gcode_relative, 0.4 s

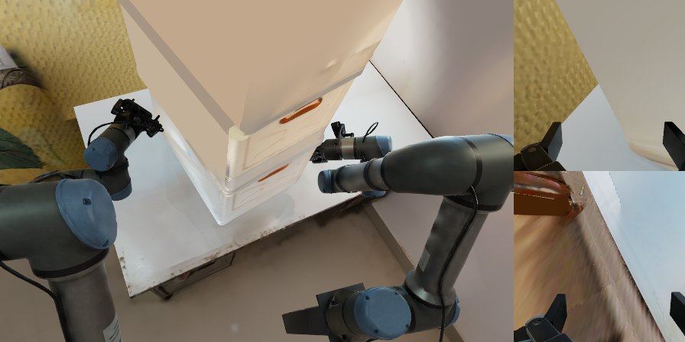R 559 -368 74, 40 74 -54, -16 -53 -83, 88. L 767 122 137, 82 -36 -45, -54 -76 -37, 88. Camera 64 33 1002, 42 -23 -88, -24 -96 14

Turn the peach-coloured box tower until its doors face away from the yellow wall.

T1 G91 G1 X-14.4 Y1.9 Z2.0 A-0.2 B-0.5 C0.7 S87.6
T2 G91 G1 X12.5 Y-12.1 Z2.6 A-0.1 B-0.4 C-2.9 S87.6
